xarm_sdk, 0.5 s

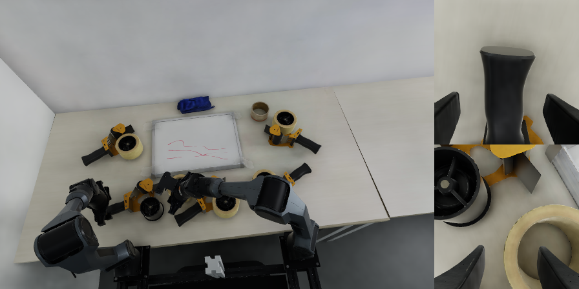R 208 130 80, 20 42 -88, 90 -44 0, 47. L 184 387 66, -2 -1 -100, 98 20 -2, 73. Camera -114 -22 1001, 50 -3 -87, -9 -100 -2
right.set_servo_cartesian([207.9, 129.7, 79.7, -179.7, -28.0, 63.8])
right.set_gripper_position(399)
left.set_servo_cartesian([183.7, 387.2, 65.8, -178.9, 0.2, 101.3])
left.set_gripper_position(622)

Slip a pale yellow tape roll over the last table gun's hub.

right.set_servo_cartesian([207.9, 130.0, 53.9, -179.6, -28.4, 63.9])
right.set_gripper_position(394)
left.set_servo_cartesian([186.8, 391.4, 27.2, -179.4, 0.1, 101.0])
left.set_gripper_position(633)
